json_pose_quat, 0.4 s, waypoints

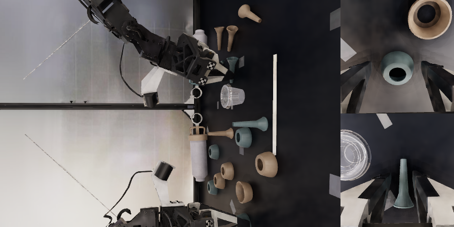R 147 -68 18, 17 31 -94, 87 -49 0, 23. L 95 212 18, 0 -2 -100, -96 -27 0, 53. Camera -311 7 198, 99 2 -14, -14 0 -99
{"right": {"position": [0.147, -0.068, 0.018], "rotation": [0.089, -0.848, -0.499, -0.155], "gripper": 0.023}, "left": {"position": [0.095, 0.212, 0.018], "rotation": [0.006, 0.796, -0.605, 0.004], "gripper": 0.053}}

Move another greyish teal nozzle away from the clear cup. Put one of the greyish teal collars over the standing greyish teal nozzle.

{"right": {"position": [0.147, -0.071, 0.016], "rotation": [0.085, -0.849, -0.499, -0.151], "gripper": 0.022}, "left": {"position": [0.093, 0.216, 0.016], "rotation": [0.004, 0.796, -0.605, 0.000], "gripper": 0.054}}
